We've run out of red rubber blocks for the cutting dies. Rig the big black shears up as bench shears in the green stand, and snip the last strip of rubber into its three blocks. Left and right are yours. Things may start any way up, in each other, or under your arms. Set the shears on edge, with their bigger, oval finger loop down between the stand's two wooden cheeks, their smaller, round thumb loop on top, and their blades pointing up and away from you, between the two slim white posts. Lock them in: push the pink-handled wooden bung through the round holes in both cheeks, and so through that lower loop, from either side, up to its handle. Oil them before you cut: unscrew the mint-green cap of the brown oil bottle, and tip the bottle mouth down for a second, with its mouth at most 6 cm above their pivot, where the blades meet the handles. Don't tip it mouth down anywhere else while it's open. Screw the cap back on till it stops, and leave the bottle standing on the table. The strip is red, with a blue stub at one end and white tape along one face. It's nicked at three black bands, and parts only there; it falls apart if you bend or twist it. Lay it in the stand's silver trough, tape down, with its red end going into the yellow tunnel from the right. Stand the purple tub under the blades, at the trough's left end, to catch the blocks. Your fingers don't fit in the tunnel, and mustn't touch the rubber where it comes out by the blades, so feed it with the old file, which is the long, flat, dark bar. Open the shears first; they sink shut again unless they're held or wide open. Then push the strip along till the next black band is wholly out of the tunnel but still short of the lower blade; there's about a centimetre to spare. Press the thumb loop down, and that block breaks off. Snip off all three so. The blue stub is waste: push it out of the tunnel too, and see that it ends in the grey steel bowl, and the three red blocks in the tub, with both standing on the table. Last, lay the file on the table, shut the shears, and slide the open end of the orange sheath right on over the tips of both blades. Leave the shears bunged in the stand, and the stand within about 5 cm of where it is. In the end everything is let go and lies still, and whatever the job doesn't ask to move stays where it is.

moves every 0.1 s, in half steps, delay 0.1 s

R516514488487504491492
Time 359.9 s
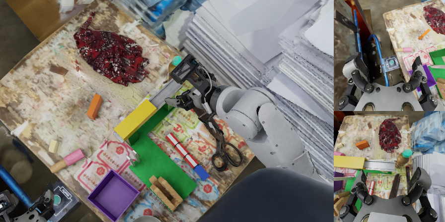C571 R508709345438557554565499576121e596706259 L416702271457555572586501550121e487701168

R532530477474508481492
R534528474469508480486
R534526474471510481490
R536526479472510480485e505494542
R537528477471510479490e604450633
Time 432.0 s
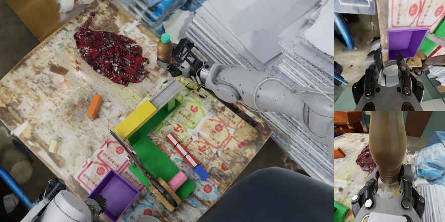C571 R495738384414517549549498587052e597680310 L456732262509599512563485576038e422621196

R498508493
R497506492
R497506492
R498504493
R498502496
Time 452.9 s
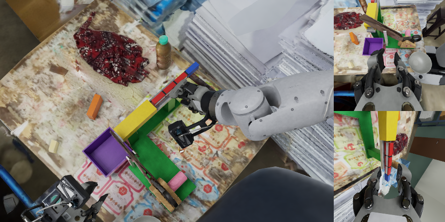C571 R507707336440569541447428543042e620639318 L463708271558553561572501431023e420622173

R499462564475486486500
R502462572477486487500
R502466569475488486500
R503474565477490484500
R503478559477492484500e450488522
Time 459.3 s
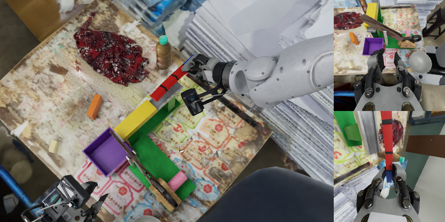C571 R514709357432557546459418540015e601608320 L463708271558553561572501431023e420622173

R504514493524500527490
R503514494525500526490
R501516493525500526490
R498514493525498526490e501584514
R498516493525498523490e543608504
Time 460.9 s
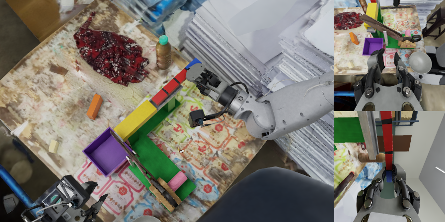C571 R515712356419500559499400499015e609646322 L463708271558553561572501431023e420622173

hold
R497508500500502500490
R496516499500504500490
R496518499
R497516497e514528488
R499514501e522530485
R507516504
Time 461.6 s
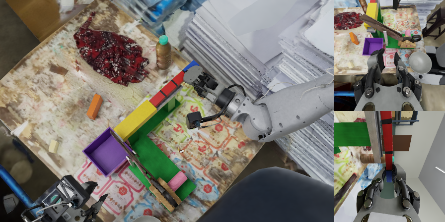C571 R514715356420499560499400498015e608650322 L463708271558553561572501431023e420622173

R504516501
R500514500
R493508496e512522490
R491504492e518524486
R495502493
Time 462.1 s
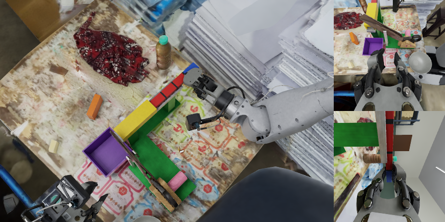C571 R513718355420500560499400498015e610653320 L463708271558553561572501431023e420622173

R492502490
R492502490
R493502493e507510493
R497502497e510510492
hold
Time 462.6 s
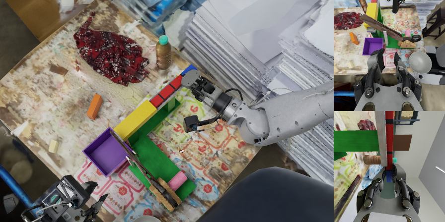C571 R512718354420499560499400498015e612656319 L463708271558553561572501431023e420622173

hold
hold
hold
R501500499500500500520
R500500500500500500520
R500500500500500500517
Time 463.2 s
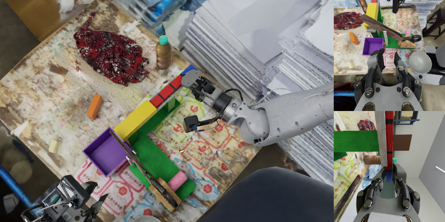C571 R512718354420499560500400498024e612657318 L463708271558553561572501431023e420622173

hold
hold
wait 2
R525502482497502500500
R549504464496502499500
R541506470
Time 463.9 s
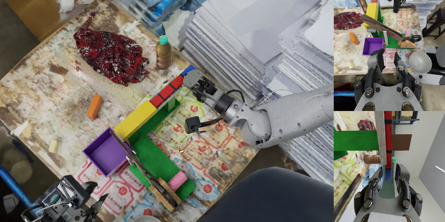C571 R514718352421499561500400499034e614656318 L463708271558553561572501431024e420622173

R533514479486508498500
R530516479477514495500e533500482
R533524473471518493500e536500479
R530520479469520496500
R523520481467520494500
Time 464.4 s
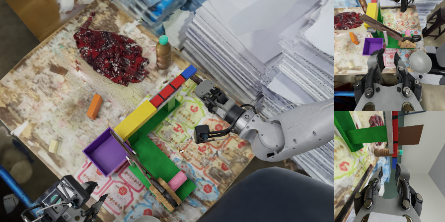C571 R523722346428514568496401516034e622655314 L463708271558553561572501431024e420622173

R521518484467520494500
R519516485469520496500
R519516488469520496500
R519516491469522496500
R520514493470522494500
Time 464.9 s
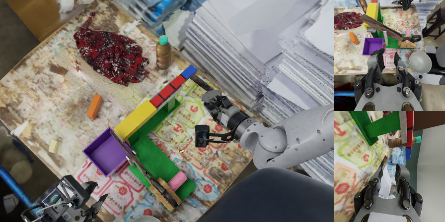C571 R530730342443540572496411546034e624653313 L463708271558553561572501431024e420622173

R520514496470522494500
R520516499471524496500e508498494
R521516503471524496500e508500494
R526522505471524496500
R527520512471526496500
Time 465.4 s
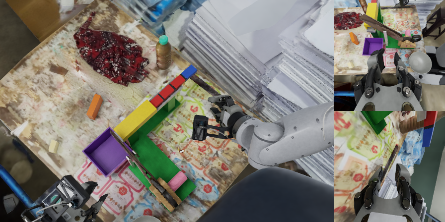C571 R536736340461562567503428569034e626652312 L463708271558553561572501431024e420622173

R526520516471526496500
R525512520474526495500
R526510519476528497500
R525506517476528497505
R523504513473526497505
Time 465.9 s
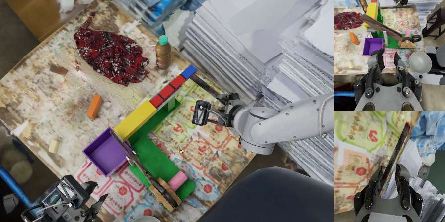C571 R544742342479581555518448583035e626651313 L463708271558553561572501431024e420622173

R522500512473526497500
R522496512474526498500
R520494508474526498500
R520492505473528497500
R519490503473528497500
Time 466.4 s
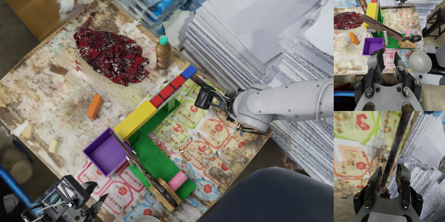C571 R550743341493594535537470588038e626649313 L463708271558553561572501431024e420622173

R516488504473526500500
R507492507486516501500
R509492508489514500500
R511494500483516498500
R511492502483518498500
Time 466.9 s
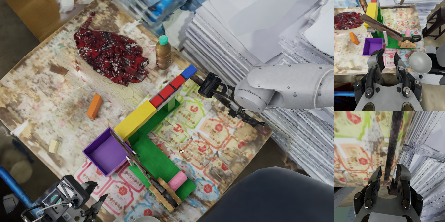C571 R554742340499599516552487585038e626648313 L463708271558553561572501431024e420622173

R510492504483516501500
R510492501483516501500
R511492502484518499500
R506494505490512499500
R502496507
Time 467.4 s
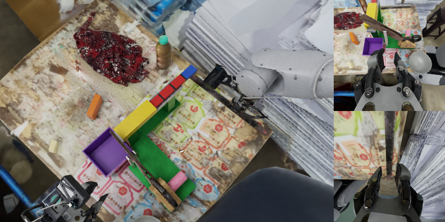C571 R558741339501600501563499578038e626647313 L463708271558553561572501431024e420622173

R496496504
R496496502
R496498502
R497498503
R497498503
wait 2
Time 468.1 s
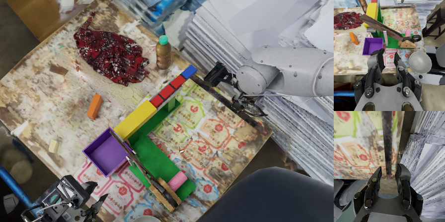C571 R557741339501600500564499577038e625647314 L463708271558553561572501431024e420622173

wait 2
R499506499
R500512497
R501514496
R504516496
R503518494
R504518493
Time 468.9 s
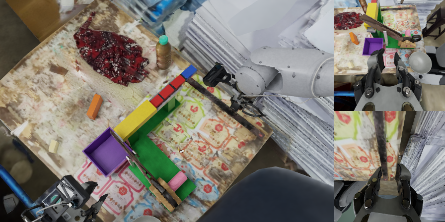C571 R557742340500600501564499577038e625648314 L463708271558553561572501431024e420622173

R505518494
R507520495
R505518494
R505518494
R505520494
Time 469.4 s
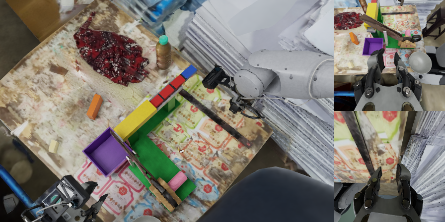C571 R556745339500600500564500577038e624649314 L463708271558553561572501431024e420622173

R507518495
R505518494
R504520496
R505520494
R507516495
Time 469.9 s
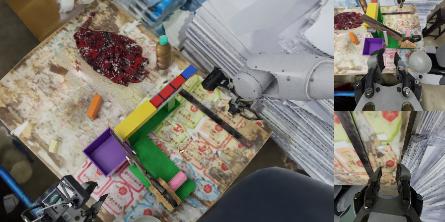C571 R556748339500600500564500577038e623650314 L463708271558553561572501431024e420622173

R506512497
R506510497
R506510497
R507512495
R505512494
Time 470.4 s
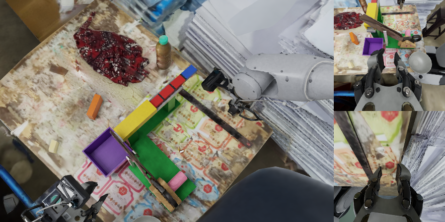C571 R556750339500600500564500577038e623651315 L463708271558553561572501431024e420622173

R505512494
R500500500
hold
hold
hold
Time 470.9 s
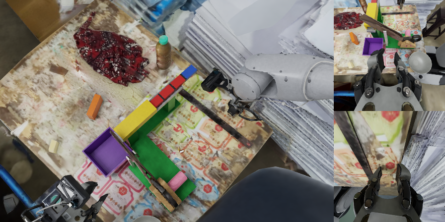C571 R556750339501600500564500577038e622651315 L463708271558553561572501431024e420622173

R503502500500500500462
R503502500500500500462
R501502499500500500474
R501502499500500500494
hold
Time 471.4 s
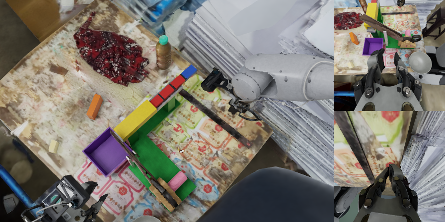C571 R556750339501600500564500577000e622651315 L463708271558553561572501431024e420622173

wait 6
R500478497500500500517
R497458497500500500517
R481458491501500501523
R465470485503502503512
R459486473501500501514
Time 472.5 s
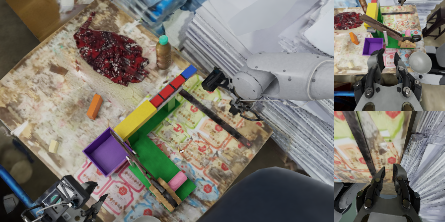C571 R556745337501600500565499576022e623649314 L463708271558553561572501431024e420622173

R458492475500498503509
R462496479500498503506
R477496490
R480496490500500500508
R481496491500500500508
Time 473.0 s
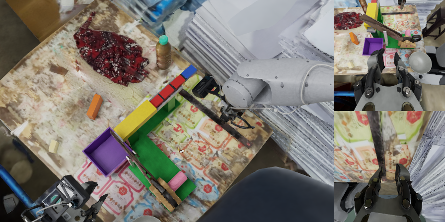C571 R549745332501600500565499576035e620651316 L463708271558553561572501431024e420622173

R480496490501498501505
R483496492
R483498492
R483498492
R484498491
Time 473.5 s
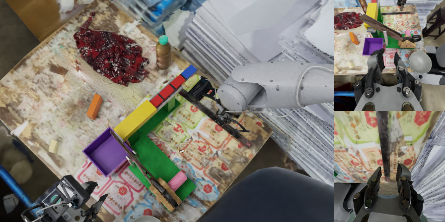C571 R546745330501600500564499577041e618652317 L463708271558553561572501431024e420622173

R488498492
R493498496
R496498499
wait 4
R499504501
R497510503
R497512503
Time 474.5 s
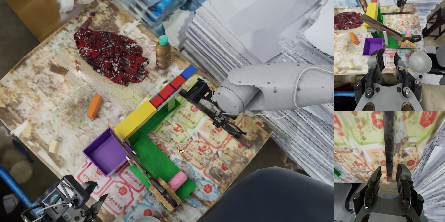C571 R544745328501600501564499577041e617653317 L463708271558553561572501431024e420622173

R501516501
R503518500
R503516500
R503516500
R503516500
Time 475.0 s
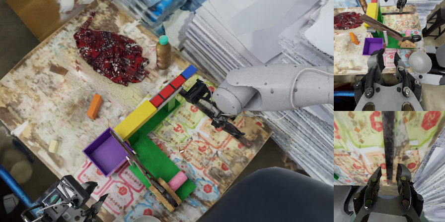C571 R543747329500600501564499577041e616654317 L463708271558553561572501431024e420622173

R504516498
R503512497
R501510499
R503510500
R503510500
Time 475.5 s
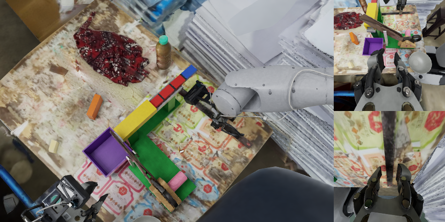C571 R543750329500600501564499577041e615655318 L463708271558553561572501431024e420622173

R504510498
R503508500
R503508500
R500500500
hold
hold
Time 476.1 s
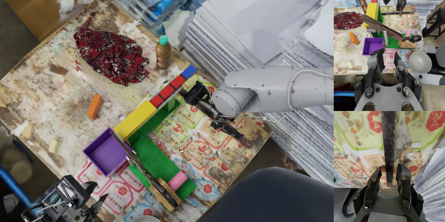C571 R543750329501600501564499577041e615655318 L463708271558553561572501431024e420622173

hold
R501502501500500500460
R501502501500500500460
R501502501500500500472
R500500500500500500481
